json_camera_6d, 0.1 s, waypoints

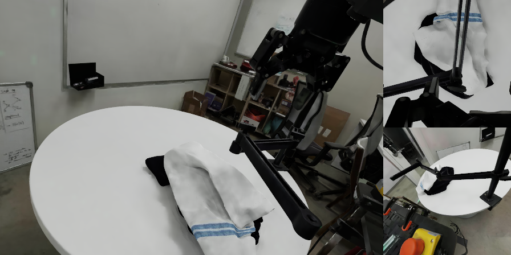R 142 -40 352, -31 79 53, -94 -16 -30, 88. Camera 408, 27 -87 -41
{"arm": {"position": [0.142, -0.040, 0.352], "rotation": [0.153, 0.592, -0.792, -0.940, -0.161, -0.302], "gripper": 0.088}}

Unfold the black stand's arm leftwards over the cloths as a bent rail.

{"arm": {"position": [0.152, -0.040, 0.347], "rotation": [0.189, 0.594, -0.782, -0.937, -0.129, -0.324], "gripper": 0.087}}
